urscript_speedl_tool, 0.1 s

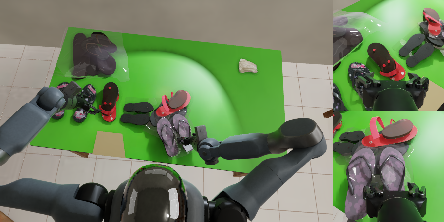R 114 1213 301, -26 87 41, 95 16 27, 83. L -350 1098 438, 30 91 29, 70 0 -72, 98. Camera 1257, 1 94 34, 100 -1 0

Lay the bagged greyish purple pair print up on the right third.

speedl(in_tool([-0.002, 0.002, 0.004, 0.00, 0.00, 0.00]), a=5) # right
rq_move(152) # right
speedl(in_tool([0.000, 0.000, 0.000, 0.00, 0.00, 0.00]), a=5) # left
rq_move(13) # left
